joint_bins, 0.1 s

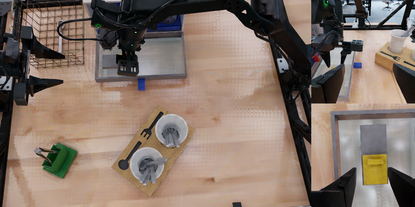R joints -9 134 117 -56 1 -7, 93 59 88, 8 30 -95, 100 -6 6, 39. L joints 1 27 23 -14 1 1, -6 200 221, -1 -95 -31, -100 1 0, 59. Camera -312 -15 791, 33 -1 -94, -7 -100 -1

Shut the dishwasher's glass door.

135 112 98 151 143 138 127 128 128 128 128 128 128 190
